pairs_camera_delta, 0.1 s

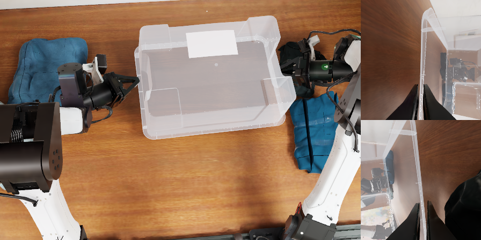R 275 -137 955, -89 -5 45, 42 29 86, 8. L -125 -105 917, 75 -39 54, 42 -36 -84, 7. Camera 876, 1 -37 -93

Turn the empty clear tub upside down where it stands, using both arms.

R: position x=-29 y=+10 z=+7 rotation rx=-1.6 ry=-0.6 rz=-2.3 grip=-7 | L: position x=+19 y=+17 z=+21 rotation rx=-2.8 ry=-1.3 rz=+3.6 grip=-7
